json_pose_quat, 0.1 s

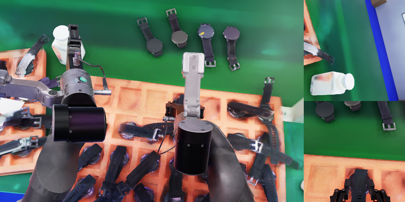R 428 -52 46, 60 1 -80, 1 -100 0, 34. L 502 209 169, 83 32 -47, 53 -16 83, 70. Camera 155 7 769, 36 2 -93, 8 -100 0
{"right": {"position": [0.428, -0.052, 0.046], "rotation": [0.003, -0.948, -0.004, -0.319], "gripper": 0.034}, "left": {"position": [0.502, 0.209, 0.169], "rotation": [0.214, 0.601, 0.610, 0.470], "gripper": 0.070}}

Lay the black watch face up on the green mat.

{"right": {"position": [0.426, -0.053, 0.043], "rotation": [0.003, -0.949, -0.004, -0.316], "gripper": 0.000}, "left": {"position": [0.502, 0.209, 0.168], "rotation": [0.214, 0.601, 0.610, 0.469], "gripper": 0.071}}
